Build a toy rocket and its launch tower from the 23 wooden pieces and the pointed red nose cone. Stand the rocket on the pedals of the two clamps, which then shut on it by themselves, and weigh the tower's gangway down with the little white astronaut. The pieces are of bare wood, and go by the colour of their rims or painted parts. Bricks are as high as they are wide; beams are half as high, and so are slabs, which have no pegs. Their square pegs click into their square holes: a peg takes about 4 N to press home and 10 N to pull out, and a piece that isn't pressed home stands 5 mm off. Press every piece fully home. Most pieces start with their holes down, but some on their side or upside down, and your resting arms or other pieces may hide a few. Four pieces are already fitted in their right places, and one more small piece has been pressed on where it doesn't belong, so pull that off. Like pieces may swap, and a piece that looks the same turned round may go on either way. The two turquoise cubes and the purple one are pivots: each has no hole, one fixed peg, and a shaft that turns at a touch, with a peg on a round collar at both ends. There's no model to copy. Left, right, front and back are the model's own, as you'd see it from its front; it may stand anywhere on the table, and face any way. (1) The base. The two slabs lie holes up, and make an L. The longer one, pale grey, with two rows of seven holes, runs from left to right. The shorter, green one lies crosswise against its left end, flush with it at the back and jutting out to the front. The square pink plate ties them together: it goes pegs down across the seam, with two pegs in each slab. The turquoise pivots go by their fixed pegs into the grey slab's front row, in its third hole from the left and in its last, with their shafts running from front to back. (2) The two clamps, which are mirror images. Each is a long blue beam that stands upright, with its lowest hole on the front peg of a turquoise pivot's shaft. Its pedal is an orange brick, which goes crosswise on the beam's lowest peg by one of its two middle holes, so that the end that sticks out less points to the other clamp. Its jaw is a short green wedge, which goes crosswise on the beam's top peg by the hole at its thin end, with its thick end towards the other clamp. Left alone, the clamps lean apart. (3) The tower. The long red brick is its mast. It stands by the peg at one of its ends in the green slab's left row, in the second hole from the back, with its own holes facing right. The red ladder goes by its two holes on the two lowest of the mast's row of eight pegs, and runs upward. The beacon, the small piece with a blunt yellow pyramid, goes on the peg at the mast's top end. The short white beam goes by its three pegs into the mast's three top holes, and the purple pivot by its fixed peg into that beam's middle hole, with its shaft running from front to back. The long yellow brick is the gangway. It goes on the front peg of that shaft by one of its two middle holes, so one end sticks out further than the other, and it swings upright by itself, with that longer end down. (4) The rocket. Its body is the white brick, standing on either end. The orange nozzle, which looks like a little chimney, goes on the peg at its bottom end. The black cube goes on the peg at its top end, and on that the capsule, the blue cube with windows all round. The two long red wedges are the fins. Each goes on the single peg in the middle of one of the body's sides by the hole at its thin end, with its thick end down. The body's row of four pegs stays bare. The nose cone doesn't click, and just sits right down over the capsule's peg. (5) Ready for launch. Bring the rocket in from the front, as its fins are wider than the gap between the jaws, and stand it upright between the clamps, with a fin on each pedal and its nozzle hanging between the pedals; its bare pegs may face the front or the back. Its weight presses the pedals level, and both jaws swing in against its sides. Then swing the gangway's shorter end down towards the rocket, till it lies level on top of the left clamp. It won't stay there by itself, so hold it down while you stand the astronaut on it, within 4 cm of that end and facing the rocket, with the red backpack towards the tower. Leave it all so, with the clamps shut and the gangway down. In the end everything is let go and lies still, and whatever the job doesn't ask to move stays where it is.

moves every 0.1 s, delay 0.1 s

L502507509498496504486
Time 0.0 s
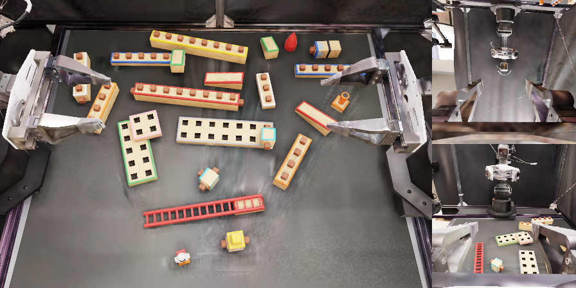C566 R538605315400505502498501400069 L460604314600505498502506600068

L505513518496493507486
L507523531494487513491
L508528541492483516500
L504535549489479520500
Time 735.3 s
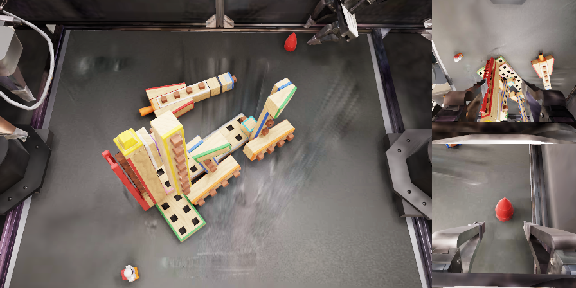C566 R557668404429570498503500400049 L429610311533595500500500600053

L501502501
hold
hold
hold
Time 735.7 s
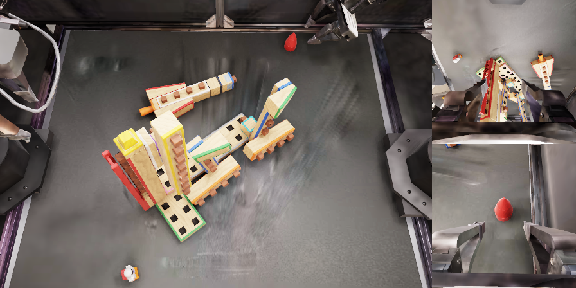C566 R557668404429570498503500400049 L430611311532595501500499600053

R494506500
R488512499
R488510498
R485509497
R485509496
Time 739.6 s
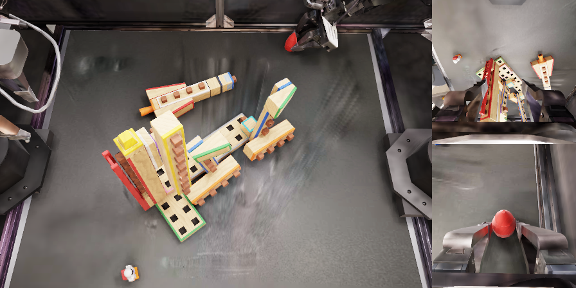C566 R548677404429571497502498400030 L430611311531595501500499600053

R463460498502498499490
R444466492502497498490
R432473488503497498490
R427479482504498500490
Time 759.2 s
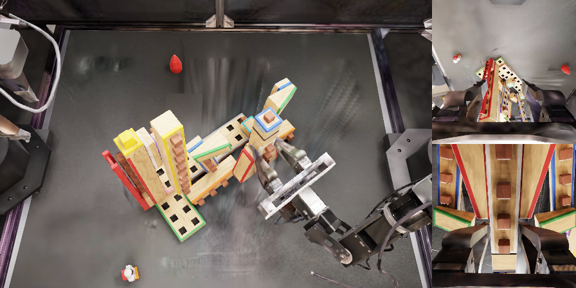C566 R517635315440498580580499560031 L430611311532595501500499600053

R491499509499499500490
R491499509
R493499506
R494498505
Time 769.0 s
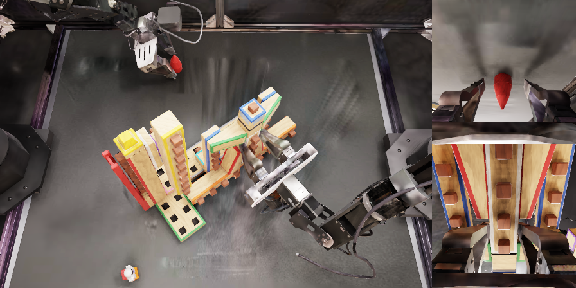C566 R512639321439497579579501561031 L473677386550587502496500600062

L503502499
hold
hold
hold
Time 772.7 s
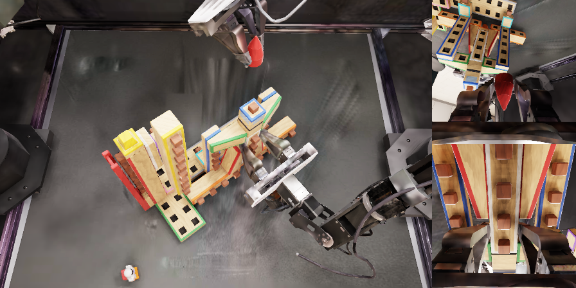C566 R512639321439497579579501561031 L515611338540584463565503576030

L499485448504516501490
L497500457504513501490
L498509476503508500490
L497513488502504500490
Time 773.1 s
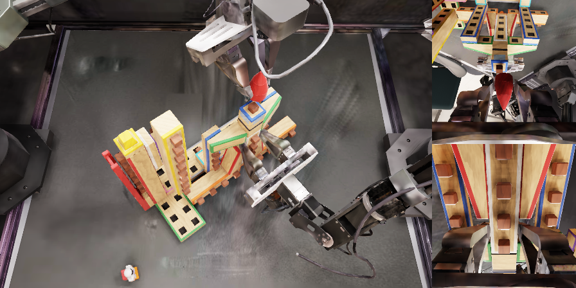C566 R512639321439497579579501561031 L514608319530587460578501562030

L498505497
L498497500
L499493501
L499492500
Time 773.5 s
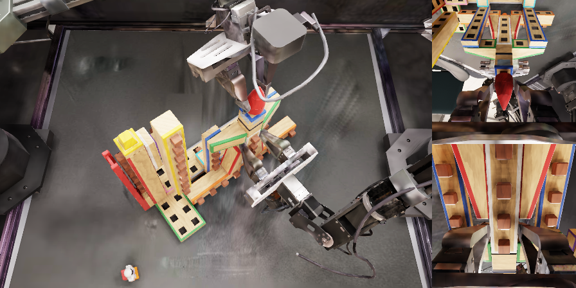C566 R512639321439497579579501561031 L514612318528588461580502560030

L499492500
L499492501
L499493501
L500496501
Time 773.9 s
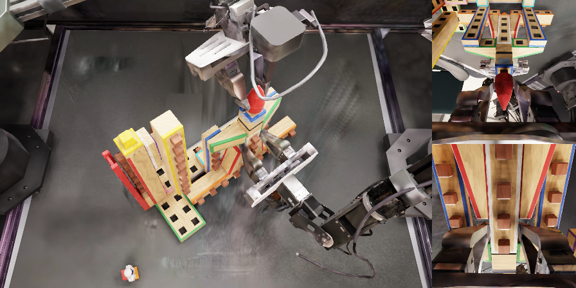C566 R512639321439497579579501561031 L514611318529587461580501561030

L500498500
hold
hold
hold
hold
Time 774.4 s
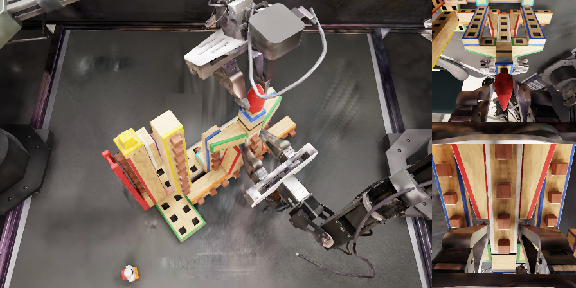C566 R512639321439497579579501561031 L514610318530587461580500561030

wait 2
L500501500
L501502500
L500503500
L500504500
L500503501
L500504501
L500504501
L500503501
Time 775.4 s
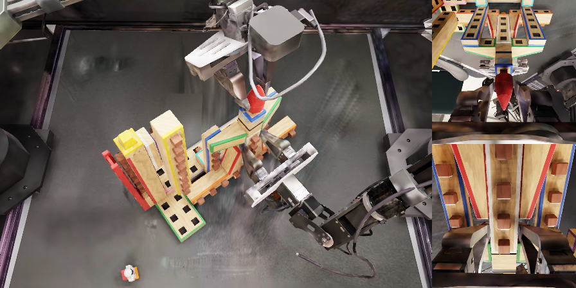C566 R512639321439497579579501561031 L514611318530587461580500560030

L500504500
L500503501
L499504501
L500504501
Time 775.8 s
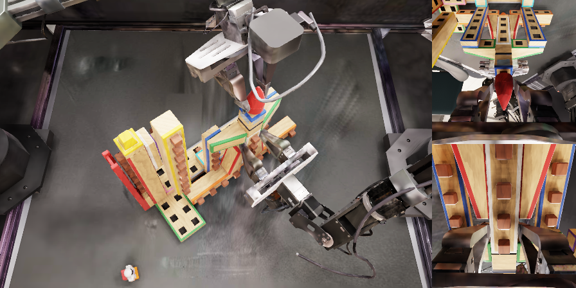C566 R512639321439497579579501561031 L514612318530587461580500560030

L500504501
L500504501
L500504500
L500504500
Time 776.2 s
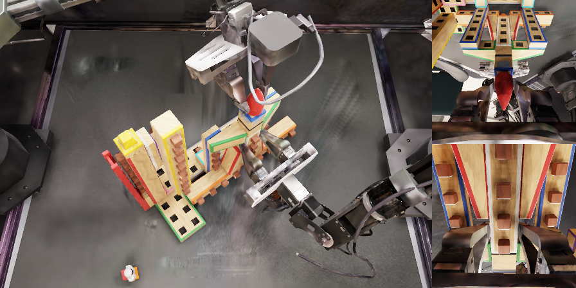C566 R512639321439497579579501561031 L514613318529587461580500560030

L499504501
L500504501
L500504501
L500503500
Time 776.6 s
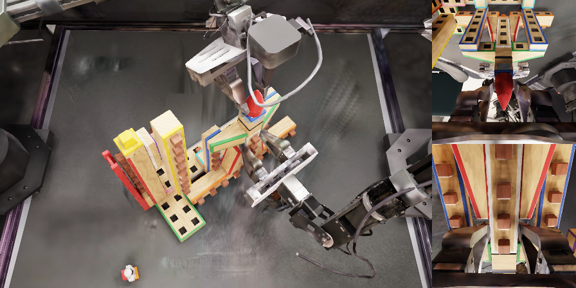C566 R512639321439497579579501561031 L514614318530587461580500560030

L500503500
L500503500
hold
L500502500
L500502500
L500502500
L500502500
L500502500
L500502500
L500502500
L500502500
L500503501
hold
L500502501
L500500500
L500500500
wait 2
R500501500500500500538
R500501501500500500538
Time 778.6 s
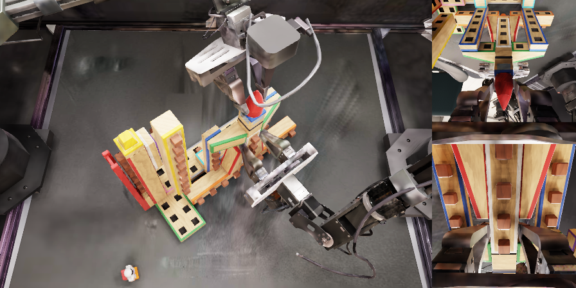C566 R512639321439497579579501561034 L514614318530587461580500560030

R500501501500500500531
R500501500500500499511
hold
hold
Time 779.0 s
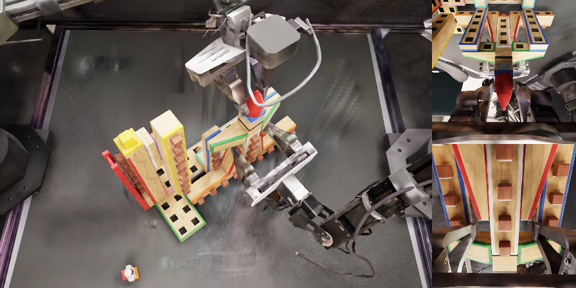C566 R512639321439498579579501561068 L514614318530587461580500560030

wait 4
R502499497
R504499494
R507499490
R510498484
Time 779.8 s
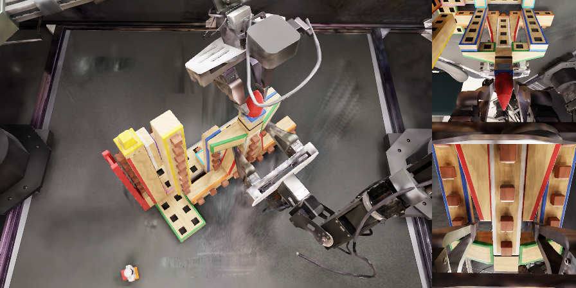C566 R513640321440498580580500560068 L514614318530587461580500560030

R512499481
R513498481
R512498484
R510499487
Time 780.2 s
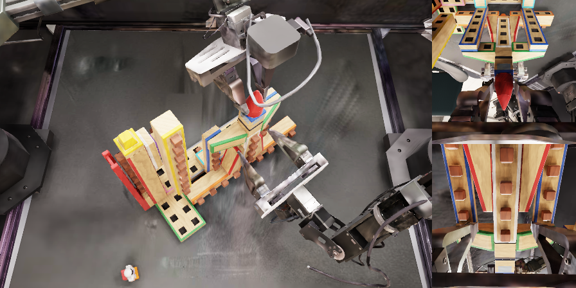C566 R516640315439498579579500561068 L514614318530587461580500560030

R508498489
R507499490
R506498490
R506499491
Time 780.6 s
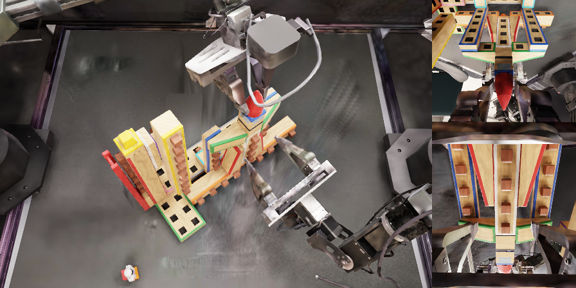C566 R519640312439498580580500561068 L514614318530587461580500560030

R506499491
R504499492
R503498495
R501499496
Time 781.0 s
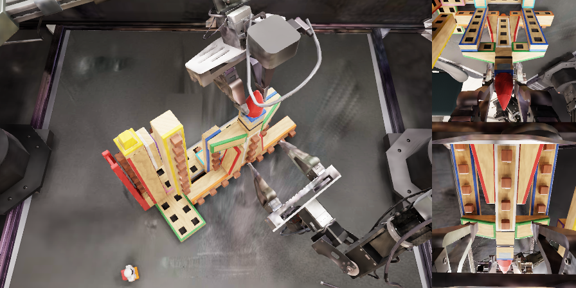C566 R521640310439498580580500561068 L514614318530587461580500560030

R501499497
R501499497
R500499498
R500498497
R500499497
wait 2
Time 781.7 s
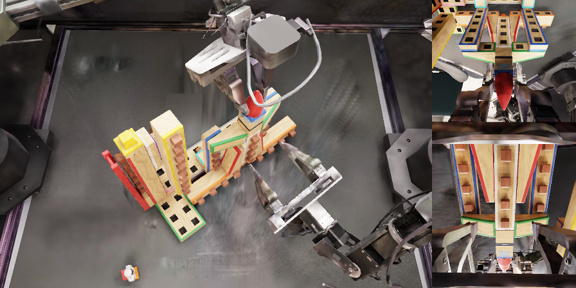C566 R521639309439498579579500561068 L514614318530587461580500560030

hold
L500498500500500500539
L501498500500500500539
L501497500500500499532
L501493500500500498512
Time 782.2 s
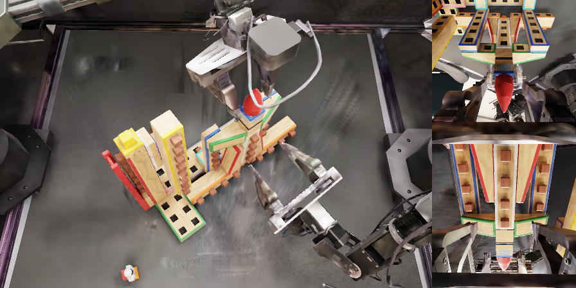C566 R521639309439498579579500561068 L514615318529588461580501560066

L501493499
L501491500
L500492500
L501493499
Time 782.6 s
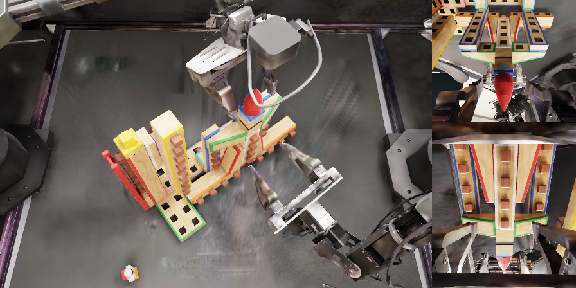C566 R521639309439498579579500561068 L514615318529587461580500560067

L499491502
L499490502
L497484505
L495480507
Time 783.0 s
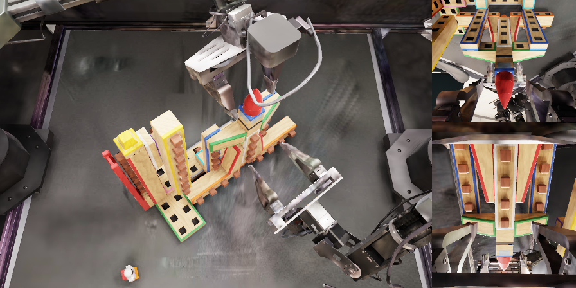C566 R521639309439498579579500561068 L513613318529588461580500560067

L493475511
L492471513
L491468514
L490466514
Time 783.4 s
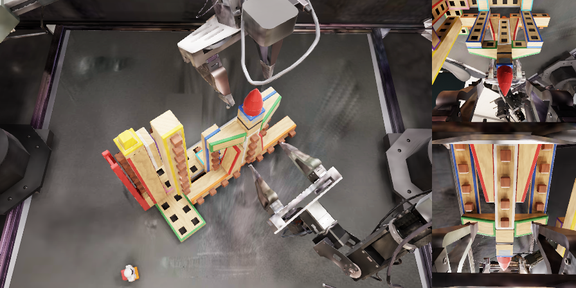C566 R521639309439498579579500561068 L511606321529588461580500560067

L494477511
L497488506
L499495502
L500495501
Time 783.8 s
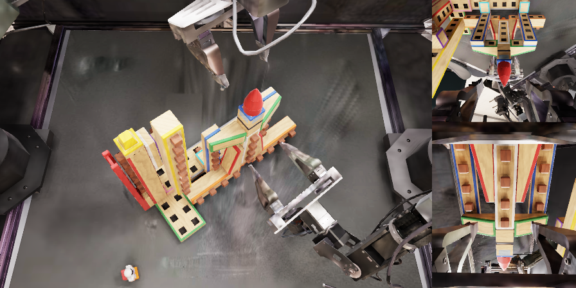C566 R521639309439498579579500561068 L509601324529588461580500560067

L500495501
L500496501
L500497502
L499498502
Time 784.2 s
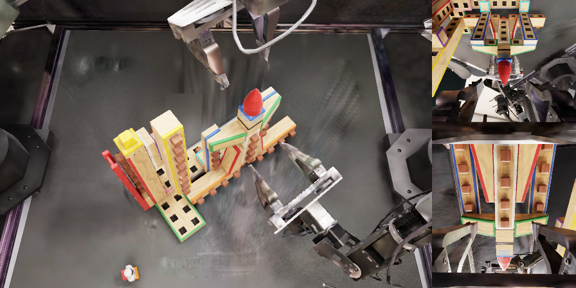C566 R521639309439498579579500561068 L509600324529587461580500560067

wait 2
L499498499
L499498500
hold
L494495490502503501494
L490490480504506501494
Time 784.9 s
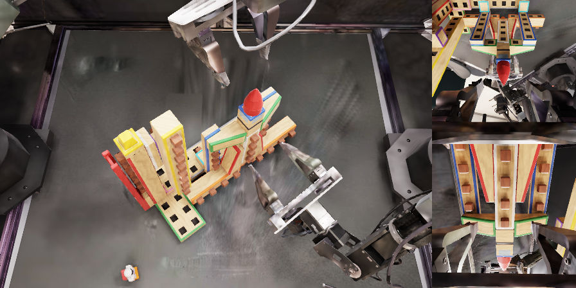C566 R521639309439498579579500561068 L509600324530587461580500560066

L480482466508511500500
L474475452510516499500
L464472444512520500500
L457474442513522501500
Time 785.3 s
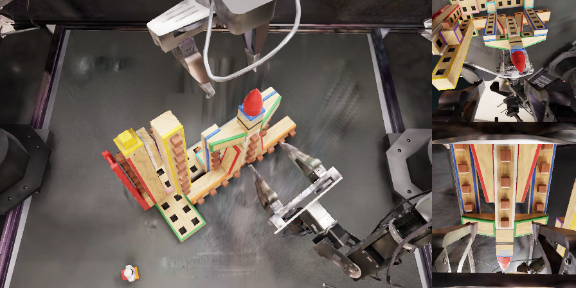C566 R521639309439498579579500561068 L503594314525590466587495550062

L453482442514524501500
L451489440515526500500
L454506439515529500500
L458521439515531500500
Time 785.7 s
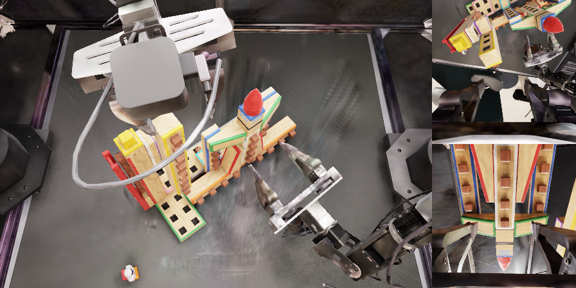C566 R521639309439498579579500561068 L487588293517595475597488521062

L459533444515532500500
L457538448516533499500
L453541454516535497500
L450543459517537497500
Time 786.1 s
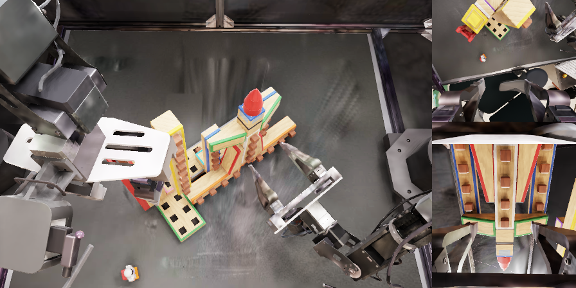C566 R521639309439498579579500561068 L471597274512598487597486479062

L447544467517538496500
L447545473517539496500
L449544481516539495500
L450544487516539495500
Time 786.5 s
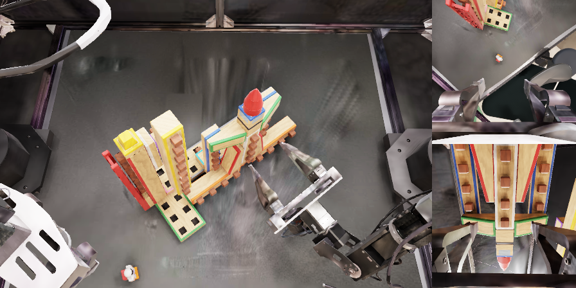C566 R521639309439498579579500561068 L453611262515599499575488434062

L461551492516538495500
L470559494516537494500
L496567496512525496500
L518571496508513498500
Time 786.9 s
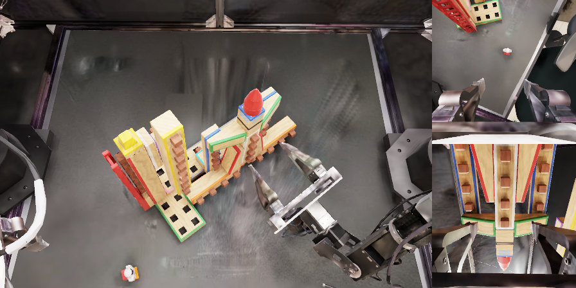C566 R521639309439498579579500561068 L440628258524597506537496407062

L530571501505505500500
L531569507504501501500
L525561509503501502500
L519554511503501502500
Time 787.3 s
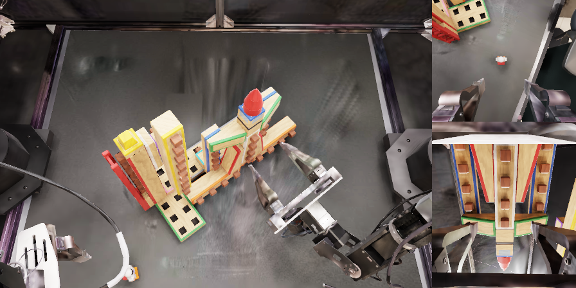C566 R521639309439498579579500561068 L449649257526596506530498405062

L512544511503501502500
L508536510503501502500
L503524508503500502500
L501516507503500502500
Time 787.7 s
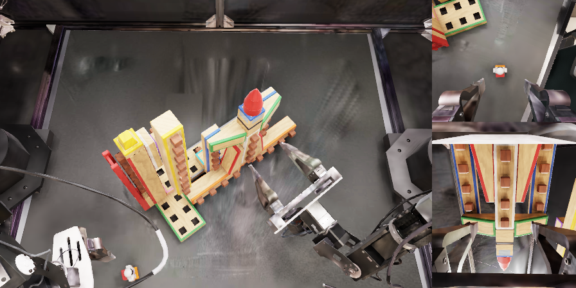C566 R521639309439498579579500561068 L455661258526596506530497405062

L498511506503501502500
L497510507503501502500
L498509507503500502500
L498508507503500502500
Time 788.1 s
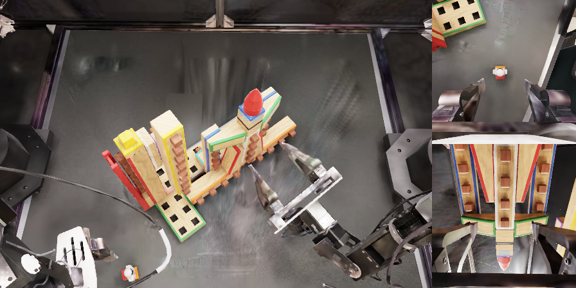C566 R521639309439498579579500561068 L455662258526596506530498405062

L499507505503500501500
L498505503
L499503501
hold
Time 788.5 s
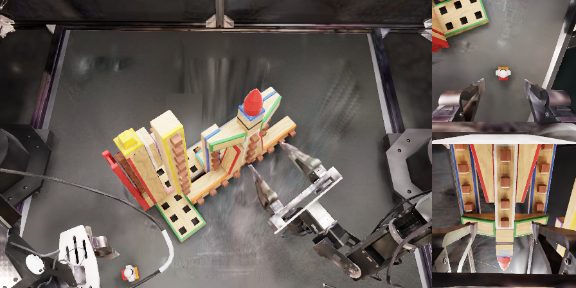C566 R521639309439498579579500561068 L455664260525596508529500404062

hold
hold
hold
hold
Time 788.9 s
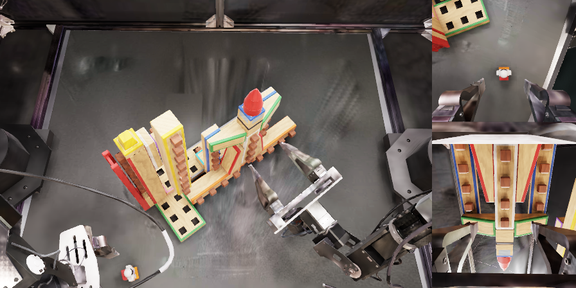C566 R521639309439498579579500561068 L455664260525596508530500405062

L502508500
L504516501
L504513501
L504513501
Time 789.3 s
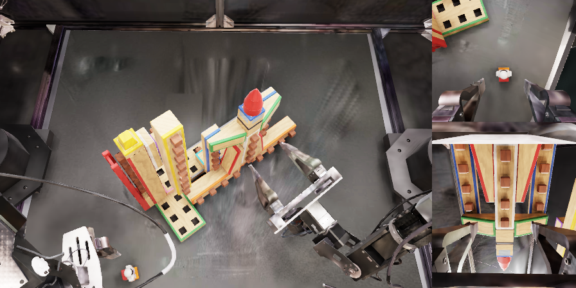C566 R521639309439498579579500561068 L455667260525596509529501404062

L505513502
L505513503
L505511503
L504508502
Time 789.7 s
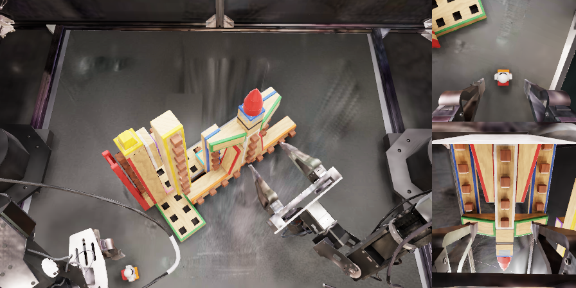C566 R521639309439498579579500561068 L456672260525596509529501404062

L504507503
L504507503
L505507503
L504508503
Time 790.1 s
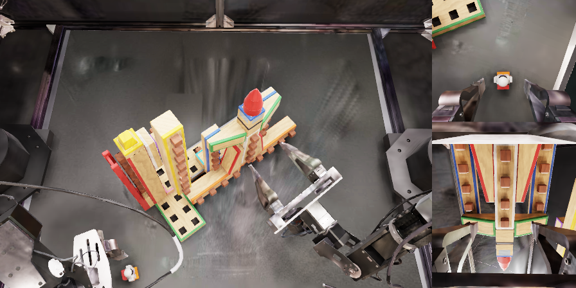C566 R521639309439498579579500561068 L456675260525596509529501404062

L504505502
L503502502
L503499502
L503500502
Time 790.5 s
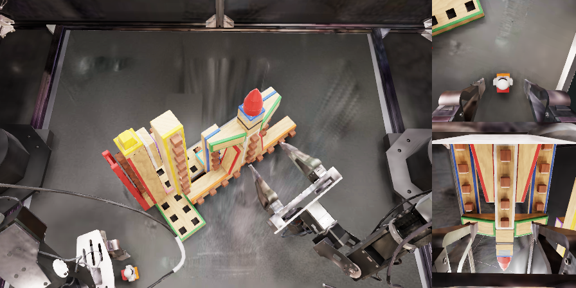C566 R521639309439498579579500561068 L457676260525596509529501404062

L503500502
L502500501
L502499501
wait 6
L500500499499500500460
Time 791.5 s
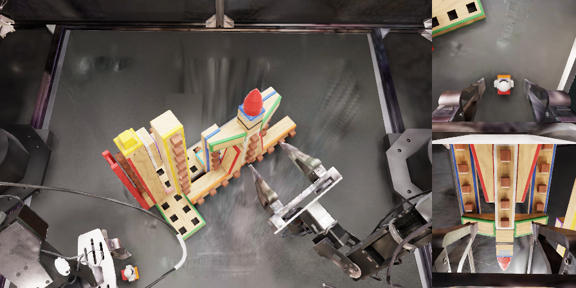C566 R521639309439498579579500561068 L457676261525596509530501404062

L500499500499500500460
L500500501500500501460
L500499501500500500472
L500499500500500500473
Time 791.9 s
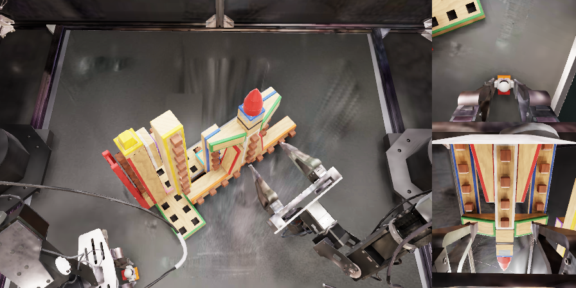C566 R521639309439498579579500561068 L458676261525596508530500405028

L500500501500500500474
L500500500500500500474
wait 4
R493495492497501498472 L502488500
R486491483494503496472 L505476500
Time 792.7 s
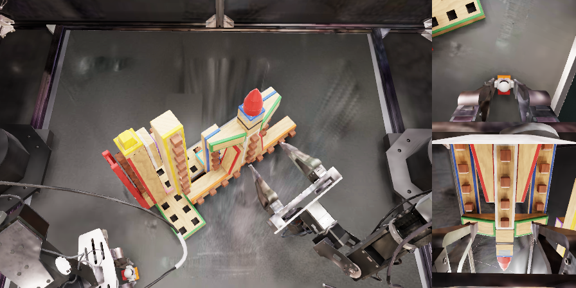C566 R521639309439498579579500561062 L457676261524597508530501405028

R476483469489503493484 L513459498500499498490
R468477458485501491500 L519446497500498497490
R457479457485499493500 L528436499500497497490
R448485462486497494500 L534431502501496497490
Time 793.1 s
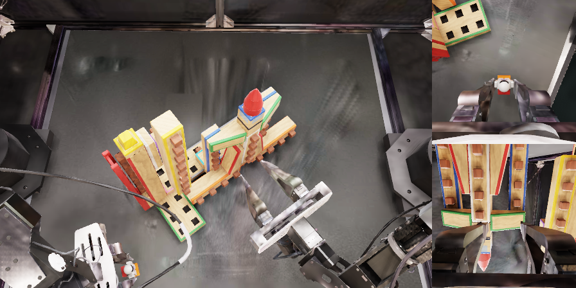C566 R512635299443514581581498558040 L461664262524596511531503405028

R447498477491498497500 L536427507501494497490
R450509492496499498500 L534425510501495497490
R460513503 L528423513500495497490
R468511504 L523422517500495497490
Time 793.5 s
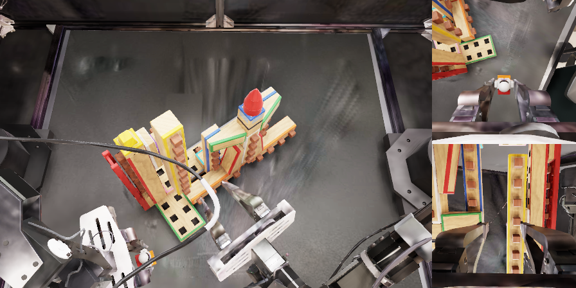C566 R495634291441524577580501560040 L472641265525596515537505407028

R481506503 L516421520500495497490
R490502501 L511422523499495498490
R495500500 L504422524498495498490
R495500501 L498421527498495499490
